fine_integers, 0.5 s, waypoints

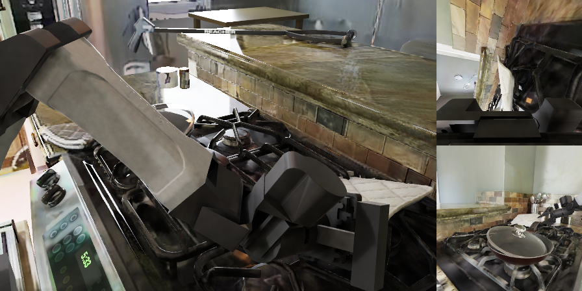R 497 -201 93, 91 17 -37, -30 -35 -89, 45. Camera 136 -523 445, 45 77 -45, 86 -50 0
49688,-20063,9257,-18109,11031,-10762,4455

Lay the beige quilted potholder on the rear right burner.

51965,-19988,9942,-18188,10911,-11154,4450
